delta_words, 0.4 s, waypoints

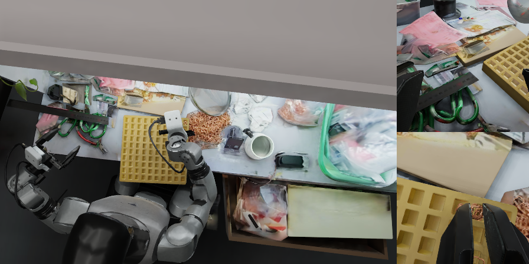R -80 941 99, -12 79 60, 98 0 19, 10. L -407 838 33, 62 27 74, 77 -4 -63, 82. Camera 1011, 0 100 7, 100 0 0

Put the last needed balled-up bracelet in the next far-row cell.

R left 44 down 15 away 2 cw 3 tipright 1 close 10 L right 0 tipaway 0
